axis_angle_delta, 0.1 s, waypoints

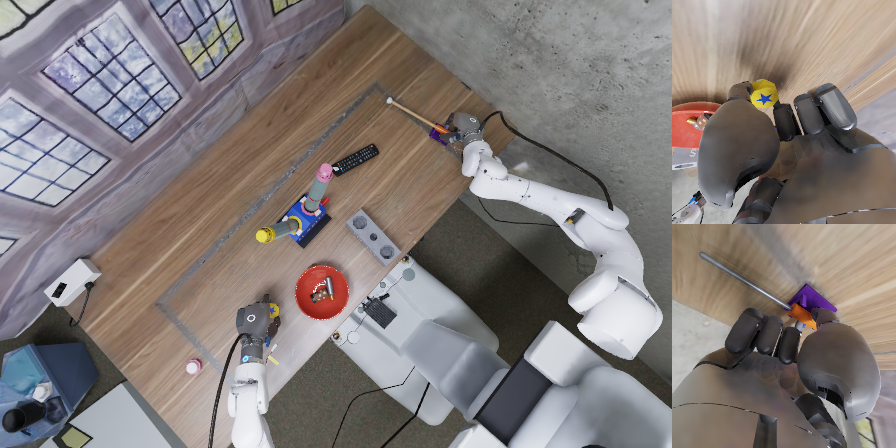R 469 -545 25, 24 4 -97, -16 99 0, 15, tips -44 -148 233, -42 -173 233, -17 -140 135, 2 -140 134, 18 -144 125. L 481 266 59, 0 0 -100, 95 -32 0, 40, tips -63 140 229, -62 192 229, -28 144 137, -6 147 132, 11 152 128. Camera 395 82 1123, 11 -13 -98, -74 -68 0

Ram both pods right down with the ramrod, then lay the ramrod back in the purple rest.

right position: 0.3 0.0 3.5; rotation: 0.21 -0.95 0.22 0.4; gripper: 0.0; ring: 0.0 0.0 0.0; little: 0.0 0.0 0.0
left position: 0.0 0.0 0.0; rotation: -0.02 -0.72 0.69 0.1; gripper: 0.0; thumb: 0.0 0.0 0.0; index: 0.0 0.0 0.0; little: 0.0 0.0 0.0
